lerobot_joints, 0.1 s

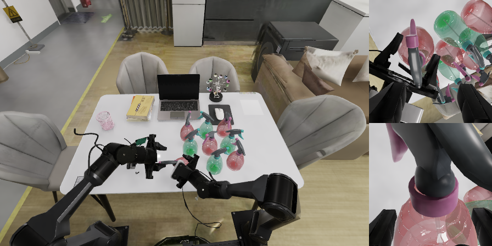R joints 60 90 -36 58 -35 -71, 268 -1 128, 75 45 -48, 66 -54 52, 69. L joints -32 75 -67 -20 55 -105, 240 70 253, 36 -55 -76, 88 -8 47, 50. Camera -115 0 864, 66 -3 -75, -5 -100 0
{"right_j1.pos": 59.6, "right_j2.pos": 90.0, "right_j3.pos": -36.4, "right_j4.pos": 57.7, "right_j5.pos": -35.0, "right_j6.pos": -71.4, "right_grip.pos": 77, "left_j1.pos": -32.1, "left_j2.pos": 74.6, "left_j3.pos": -66.6, "left_j4.pos": -19.7, "left_j5.pos": 54.6, "left_j6.pos": -105.4, "left_grip.pos": 55}

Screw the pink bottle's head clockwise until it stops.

{"right_j1.pos": 60.2, "right_j2.pos": 90.1, "right_j3.pos": -35.9, "right_j4.pos": 55.5, "right_j5.pos": -39.2, "right_j6.pos": -72.2, "right_grip.pos": 53, "left_j1.pos": -32.6, "left_j2.pos": 76.1, "left_j3.pos": -66.9, "left_j4.pos": -19.6, "left_j5.pos": 56.5, "left_j6.pos": -105.7, "left_grip.pos": 54}
